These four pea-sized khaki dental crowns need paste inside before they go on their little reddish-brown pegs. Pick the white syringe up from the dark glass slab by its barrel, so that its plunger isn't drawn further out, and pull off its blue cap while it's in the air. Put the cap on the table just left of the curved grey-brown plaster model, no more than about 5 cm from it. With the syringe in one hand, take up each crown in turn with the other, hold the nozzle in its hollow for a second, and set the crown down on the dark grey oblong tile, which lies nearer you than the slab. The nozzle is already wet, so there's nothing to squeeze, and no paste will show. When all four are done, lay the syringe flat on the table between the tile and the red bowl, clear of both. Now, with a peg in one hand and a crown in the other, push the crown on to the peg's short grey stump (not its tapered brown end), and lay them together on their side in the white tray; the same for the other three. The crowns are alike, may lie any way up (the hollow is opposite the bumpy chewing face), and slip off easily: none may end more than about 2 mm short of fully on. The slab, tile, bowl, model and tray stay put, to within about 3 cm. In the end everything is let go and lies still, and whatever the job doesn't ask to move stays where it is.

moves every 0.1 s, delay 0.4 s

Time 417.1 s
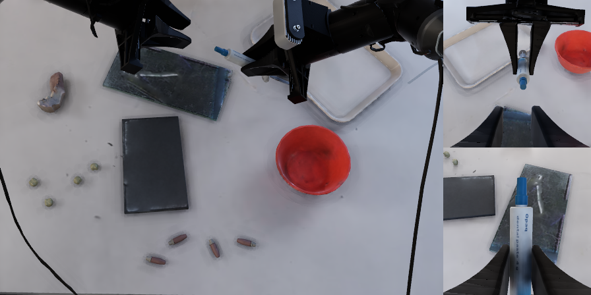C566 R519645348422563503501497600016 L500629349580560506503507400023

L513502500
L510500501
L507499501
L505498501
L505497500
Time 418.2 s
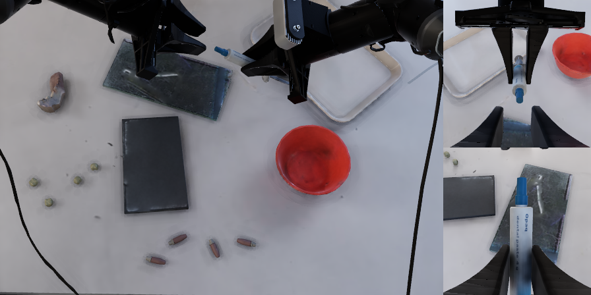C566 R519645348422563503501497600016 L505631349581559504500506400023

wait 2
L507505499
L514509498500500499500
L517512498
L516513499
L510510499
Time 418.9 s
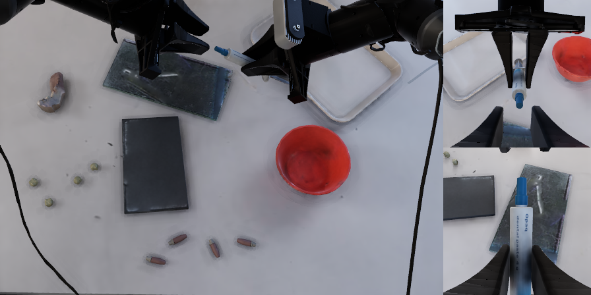C566 R519645348422563503501497600016 L506631349581558504500506400023

L504506499
L500502500
hold
hold
hold
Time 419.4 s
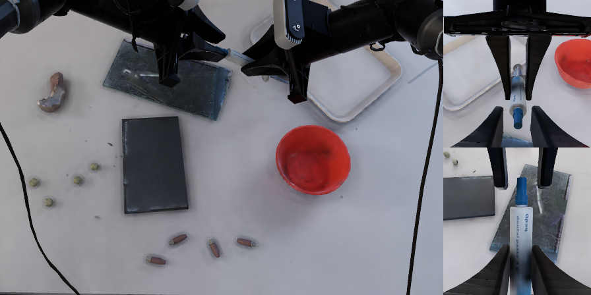C566 R519645348422563503501497600016 L512635349582557504500507400023

hold
hold
L499501499499500500478
L499501499499500500478
L500501499499500500491
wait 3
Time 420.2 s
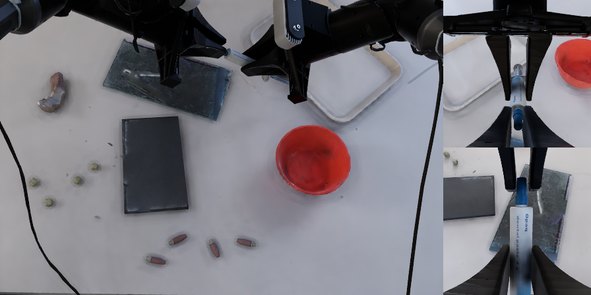C566 R519645348422563503501497600016 L512635349582557504500507400008

L495497499
L491494499
L485490498
L480486498
L468492499500500505496
R504502503 L458498501500499510496
R507503504501502498490 L451510502500498514496
R512505506501503497490 L445520505500497518496
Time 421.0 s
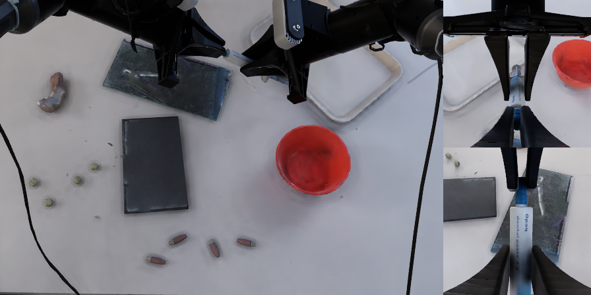C566 R518644347422562502500497600016 L511634348582557503499505400006

R516506509501504497490 L442527508500496519496
R515503508501504498490 L440536507498495522496
L453530502498497519496
R494500496 L462525499499498517496
R493500495 L460523499499498517496
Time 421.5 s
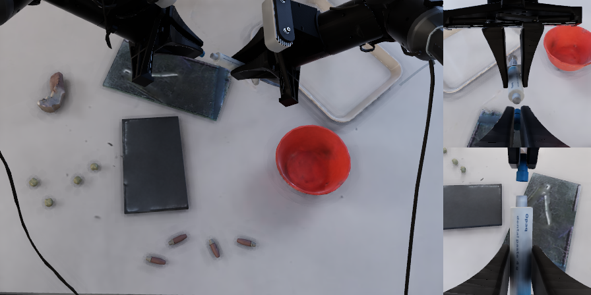C566 R519645348422563503501497600016 L496636347573568502498505400006

R494499496 L457521501499498518496
R496499497 L457519501500498517496
R498499499 L456517501500498517496
L454517500500498518496
L454515500500498518496
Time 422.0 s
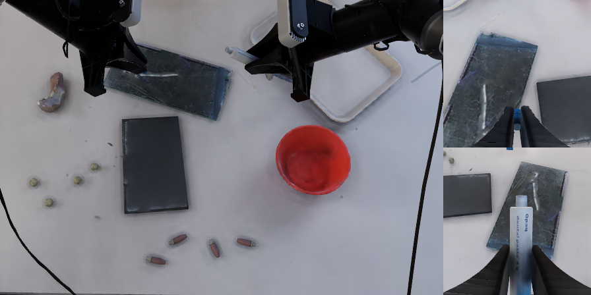C566 R520645349422563504503496600016 L482646347557582501499502400006

L453513500501498518496
L452511500501498518496
L453509500501498517496
L452507500501498517496
L451505500502498517496
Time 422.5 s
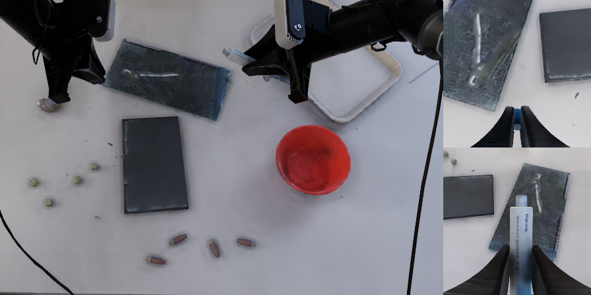C566 R520645348422563504502496600016 L465654346537593499500499400006

L452503500502499517496
L458504500502499515496
L465504501502499513496
L475503501502500509496
L484506502502500506496
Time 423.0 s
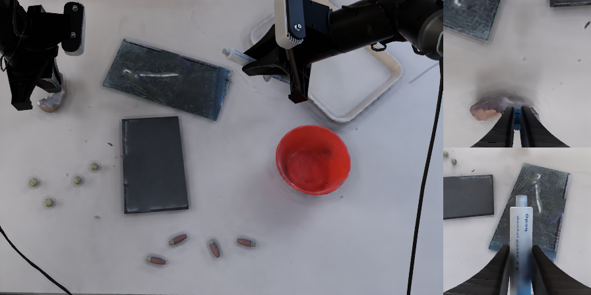C566 R520645348422563504502496600016 L448659345515599498502498400006

L490509502502500504496
L493511502502499503496
L494512502
L495511502
L496510502
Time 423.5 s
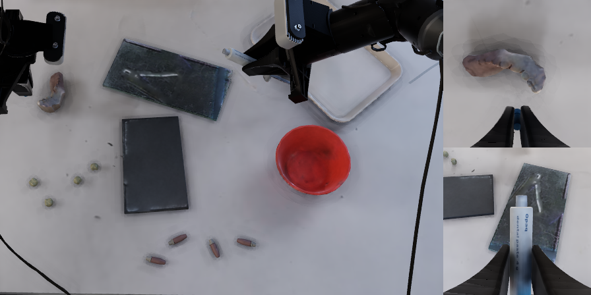C566 R520645348422563504502496600016 L438662345502600499502499400006

L496510501
L496510501
L497508501
L497505501
L497502501
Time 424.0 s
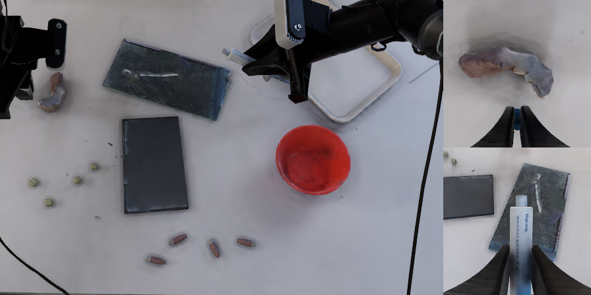C566 R520645348422563504502496600016 L437666345501600500503500400006

L497501501
L497501501
L497501501
L497501500
L498501500
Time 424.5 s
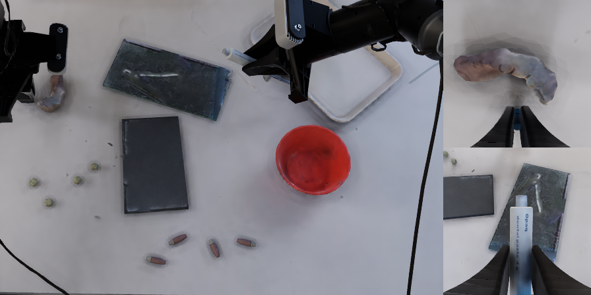C566 R520645348422563504502496600016 L437668345501600500503500400005

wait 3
L500500500500500500514
L500500500500500500512
L500500500500500500508
hold
hold
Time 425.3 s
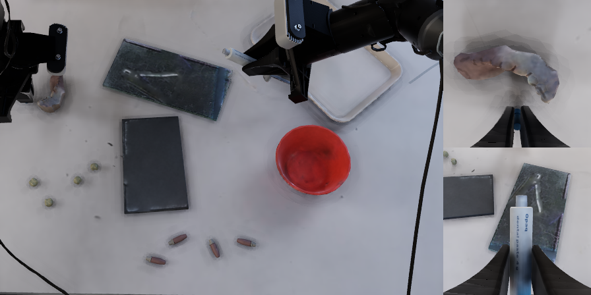C566 R520645348422563504502496600016 L436668345500600500503500400007

hold
L500485500
L500471499
L505469487500500499512
L510471474501500499512
L511481472500500500507
L513492466
L514497464500499499500
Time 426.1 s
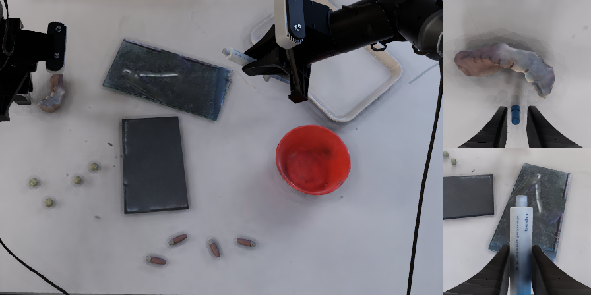C566 R520645348422563504502496600016 L436665345500600500503500400019

L514500460
L511499473
L510499474
L509500474
L509501472502499499500
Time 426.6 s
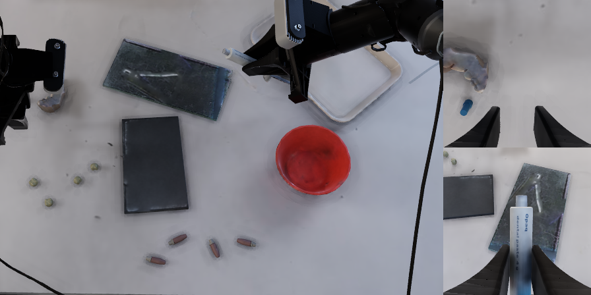C566 R520645348422563504502496600016 L439660331500600498504498400028

L508500476
L507499483
L506499487
L506499489
L506498490
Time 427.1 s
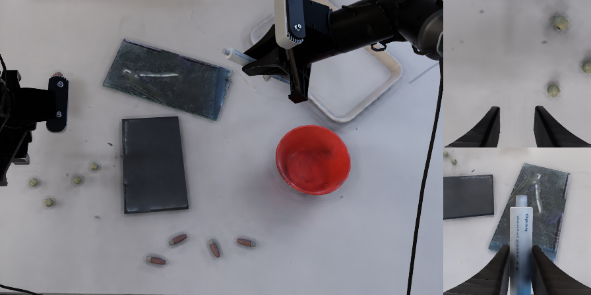C566 R520645348422563504502496600016 L441662318500600498505498400028

L505498492
L505498493
L505499493501499499500
L505499493
L504498494
